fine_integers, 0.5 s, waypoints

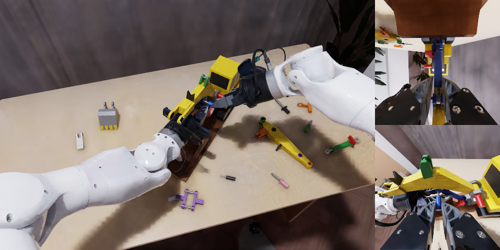R 524 -125 179, 25 78 -57, 61 -59 -54, 11. L 563 -92 152, 71 -69 -16, 70 72 0, 16. Camera 84 62 819, 52 -12 -84, -23 -97 0
52355,-12456,17908,-21747,-6136,-6426,1143,56315,-9246,15176,6676,16341,-5643,1580

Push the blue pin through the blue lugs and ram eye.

53178,-11660,17924,-21768,-6160,-6474,0,56364,-9217,15178,6669,16339,-5628,0
